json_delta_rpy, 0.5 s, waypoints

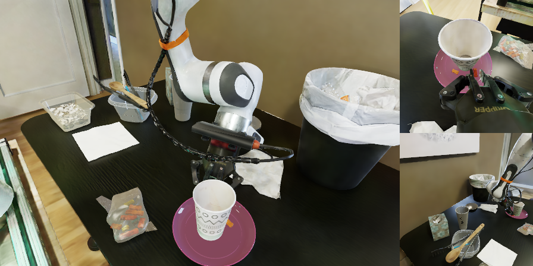R 407 -213 32, -59 -26 -76, -40 91 0, 25. Camera 119 -489 498, 56 61 -56, 76 -65 5

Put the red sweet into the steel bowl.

{"arm": {"position": {"x": -7.0, "y": -1.3, "z": -1.2}, "rotation": {"roll": 0.1, "pitch": -0.4, "yaw": -0.1}}}
